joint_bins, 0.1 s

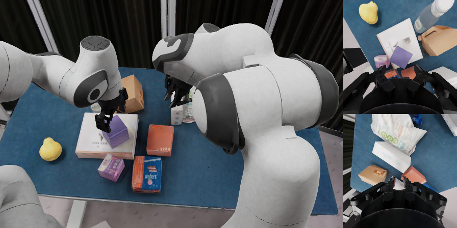R joints 15 17 6 -123 31 140 -1, 524 4 145, -6 37 -93, -75 -63 -20, 26. L joints -51 -15 41 -153 16 141 -141, 397 169 168, 0 1 -100, 95 -30 -1, 85. Camera -150 -105 1007, 58 9 -81, 15 -99 -1

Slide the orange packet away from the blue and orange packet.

131 125 129 124 121 131 125 105 133 123 131 124 133 128 139 254
